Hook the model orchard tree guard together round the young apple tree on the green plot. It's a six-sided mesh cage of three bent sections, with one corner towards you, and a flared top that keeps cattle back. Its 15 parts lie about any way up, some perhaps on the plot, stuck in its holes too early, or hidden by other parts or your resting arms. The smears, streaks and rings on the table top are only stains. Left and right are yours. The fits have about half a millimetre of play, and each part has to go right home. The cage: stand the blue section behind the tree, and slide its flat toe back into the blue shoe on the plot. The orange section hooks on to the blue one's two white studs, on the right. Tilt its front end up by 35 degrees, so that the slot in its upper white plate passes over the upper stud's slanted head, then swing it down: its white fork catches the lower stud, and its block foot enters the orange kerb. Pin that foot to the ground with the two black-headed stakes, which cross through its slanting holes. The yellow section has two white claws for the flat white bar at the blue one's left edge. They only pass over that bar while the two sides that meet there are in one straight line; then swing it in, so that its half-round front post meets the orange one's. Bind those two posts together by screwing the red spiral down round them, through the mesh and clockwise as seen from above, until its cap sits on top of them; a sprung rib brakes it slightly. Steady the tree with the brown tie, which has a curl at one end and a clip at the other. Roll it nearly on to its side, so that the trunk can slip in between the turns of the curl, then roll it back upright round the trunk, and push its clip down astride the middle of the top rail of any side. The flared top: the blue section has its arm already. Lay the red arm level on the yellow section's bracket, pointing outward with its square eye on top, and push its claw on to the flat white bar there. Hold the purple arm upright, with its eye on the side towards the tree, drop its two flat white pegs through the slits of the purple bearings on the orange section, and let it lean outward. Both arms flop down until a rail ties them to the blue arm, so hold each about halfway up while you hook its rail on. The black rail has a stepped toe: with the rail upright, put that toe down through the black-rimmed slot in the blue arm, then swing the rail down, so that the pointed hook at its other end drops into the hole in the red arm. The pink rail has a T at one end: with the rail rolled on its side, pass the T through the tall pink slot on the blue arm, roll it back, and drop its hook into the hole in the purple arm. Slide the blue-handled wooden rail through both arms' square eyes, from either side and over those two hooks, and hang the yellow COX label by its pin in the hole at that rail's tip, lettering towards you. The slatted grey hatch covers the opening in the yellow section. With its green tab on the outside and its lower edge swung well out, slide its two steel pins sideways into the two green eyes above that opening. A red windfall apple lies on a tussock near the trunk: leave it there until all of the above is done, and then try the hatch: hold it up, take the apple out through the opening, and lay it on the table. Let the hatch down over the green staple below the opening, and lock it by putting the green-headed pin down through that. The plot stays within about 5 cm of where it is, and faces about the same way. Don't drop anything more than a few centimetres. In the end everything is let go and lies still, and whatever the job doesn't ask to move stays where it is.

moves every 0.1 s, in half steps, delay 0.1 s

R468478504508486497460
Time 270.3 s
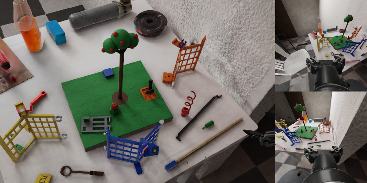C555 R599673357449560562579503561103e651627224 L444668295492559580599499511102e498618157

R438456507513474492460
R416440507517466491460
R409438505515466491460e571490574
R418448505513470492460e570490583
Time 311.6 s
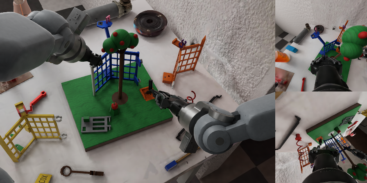C555 R529685387463554576410460484028e639613348 L487671404533583545582499442005e442557296

R501514492501502492500
R501510494502502491500e493534485
R499512492502502491500e496542478
R504516491499504492500
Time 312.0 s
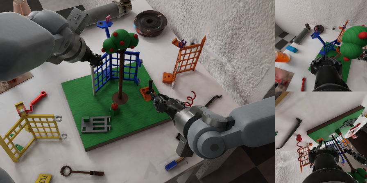C555 R529687385467555577407466484028e638619346 L487671404533583545582499442005e442557296

R501508496
Re504518487 Le507494505
Re506516487 Le507494505
R504502499
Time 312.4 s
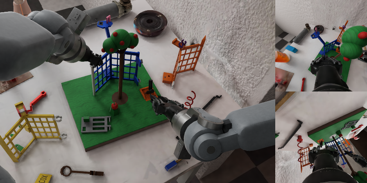C555 R529688385468556577407467485028e637622345 L487671404533583545582499442005e442556296

hold
hold
R497512519
R492522532
R492522534e495524487
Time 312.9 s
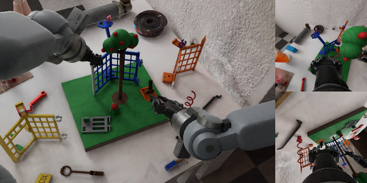C555 R528690388468556577407467485028e637624344 L487671404533583545582499442005e443556297

R493518528e499528482
R496518521
R495514517
R496508511
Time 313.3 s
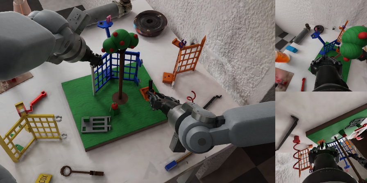C555 R527693392469556577407467485028e637628341 L487671404533583545582499442005e443556297

R496508509e499518486
R496508509e501520484
R497510507
R498506509
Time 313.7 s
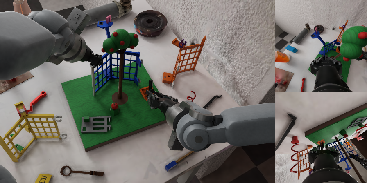C555 R526695394469556577407467486028e636629340 L487671404533583545582499442005e443556297

R496506509
R497506507
R497504505e498512490
R498502502502500500472e500512490
